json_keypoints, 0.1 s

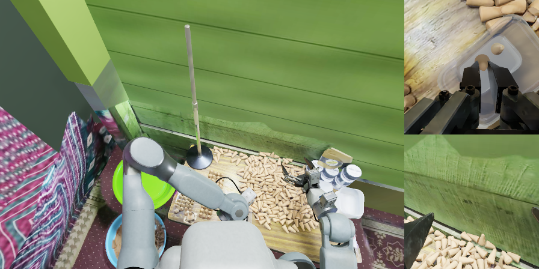R 422 -341 242, 94 23 -25, 24 -97 3, 101. L 262 -124 65, 17 -18 -97, -77 -64 -1, 10. Camera 25 29 1176, 50 0 -87, -2 -100 -2
{"right": {"points": [308.7, -368.2, 271.3, 407.2, -282.2, 239.9, 436.3, -400.0, 243.2]}, "left": {"points": [241.6, -101.7, 181.2, 250.4, -133.1, 64.7, 273.2, -113.9, 65.1]}}

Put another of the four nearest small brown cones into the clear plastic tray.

{"left": {"points": [239.8, -102.0, 152.5, 249.9, -131.2, 35.9, 267.9, -116.0, 36.0]}}
